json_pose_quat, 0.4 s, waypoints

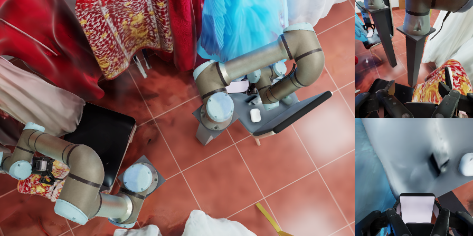R 43 -518 503, 21 40 -89, -80 59 7, 69. L 258 462 921, -51 -46 -73, -70 72 3, 87. Camera -143 136 2888, 12 -11 -99, -66 -76 0
{"right": {"position": [0.043, -0.518, 0.503], "rotation": [0.189, -0.430, 0.873, 0.135], "gripper": 0.069}, "left": {"position": [0.258, 0.462, 0.921], "rotation": [0.346, 0.354, -0.860, 0.125], "gripper": 0.087}}

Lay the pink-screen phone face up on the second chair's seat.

{"right": {"position": [0.027, -0.555, 0.469], "rotation": [0.187, -0.423, 0.881, 0.096], "gripper": 0.029}, "left": {"position": [0.184, 0.533, 0.969], "rotation": [0.329, 0.239, -0.886, 0.223], "gripper": 0.088}}
